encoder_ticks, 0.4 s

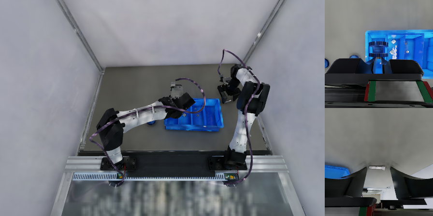R joints -12 136 112 -67 0 -26, 414 -407 17, -1 0 -100, 25 -97 0, 75. L joints -60 105 84 -42 -38 -47, 292 -21 144, 71 -3 -70, -5 -100 -1, 12. Camera -103 19 855, 48 4 -87, 0 -100 -4
1910,3591,3324,1284,2053,1747,75,1367,3242,3008,1574,1621,1516,12

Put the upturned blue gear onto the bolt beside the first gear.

1914,3590,3326,1283,2051,1752,75,1369,3274,2893,1719,1623,1518,0
